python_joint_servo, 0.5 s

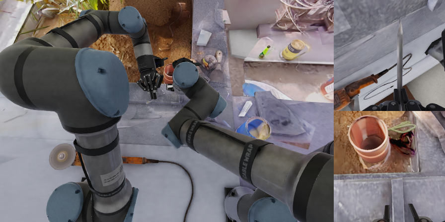R joints -39 -103 -124 -30 75 48, 486 -34 73, 34 -1 -94, 1 -100 1, 28. L joints -91 -126 -81 -126 74 25, 413 86 136, -86 -26 -43, 1 -86 50, 6. Camera 101 -3 780, 36 4 -93, 7 -100 -2
right.servo_j([-0.688, -1.801, -2.166, -0.523, 1.306, 0.839])
right.gripper.move(0.028)
left.servo_j([-1.594, -2.203, -1.407, -2.201, 1.286, 0.444])
left.gripper.move(0.006)

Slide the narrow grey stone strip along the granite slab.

right.servo_j([-0.690, -1.796, -2.164, -0.528, 1.306, 0.838])
left.gripper.move(0.000)
